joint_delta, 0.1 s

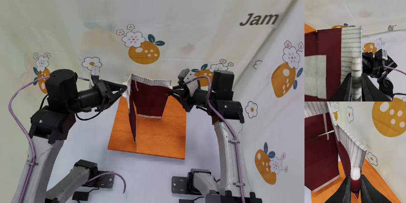R joints 0 65 72 -47 -54 -33, 274 -92 359, 45 81 -37, 87 -49 -2, 11. L joints -9 52 73 -43 42 -65, 224 78 421, 57 -78 -27, 1 -32 95, 11. Camera -116 -30 916, 52 1 -85, 7 -100 2

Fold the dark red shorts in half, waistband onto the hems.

R700380433610757721489 L619562630265565697489
